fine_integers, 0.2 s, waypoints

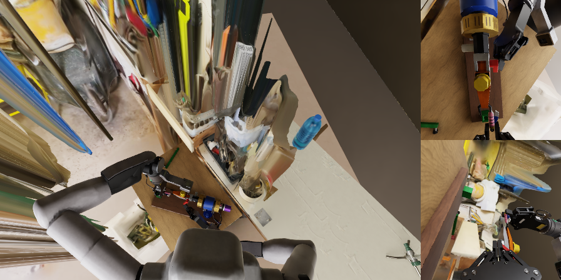R 294 130 60, 64 76 12, -32 12 94, 0. L 344 233 102, -11 -3 -99, -96 25 10, 9. Camera 37 12 1202, 47 2 -88, 5 -100 1
29355,13032,5982,3151,16779,16810,0,34402,23266,10164,18633,-24047,-683,931

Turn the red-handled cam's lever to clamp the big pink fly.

29445,13767,6224,3225,16889,16926,0,34314,23366,10213,18618,-24044,-664,0
